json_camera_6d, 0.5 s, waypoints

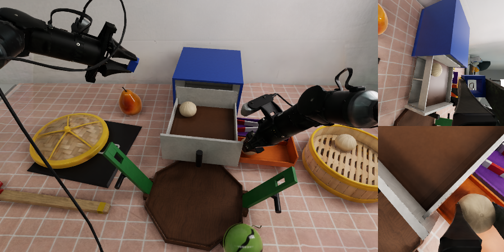R 168 47 613, -36 39 85, 79 -35 50, 42. L -147 -155 546, 72 5 69, 54 -66 -52, 27. Camera 510, 1 -74 -67
{"right": {"position": [0.168, 0.047, 0.613], "rotation": [-0.498, -0.848, 0.183, 0.789, -0.355, 0.501], "gripper": 0.042}, "left": {"position": [-0.147, -0.155, 0.546], "rotation": [-0.428, -0.746, 0.509, 0.540, -0.663, -0.518], "gripper": 0.027}}

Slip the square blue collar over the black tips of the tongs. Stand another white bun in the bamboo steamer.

{"right": {"position": [0.169, 0.014, 0.587], "rotation": [-0.492, -0.858, 0.147, 0.789, -0.368, 0.493], "gripper": 0.037}, "left": {"position": [-0.147, -0.155, 0.546], "rotation": [-0.428, -0.746, 0.509, 0.540, -0.663, -0.518], "gripper": 0.022}}
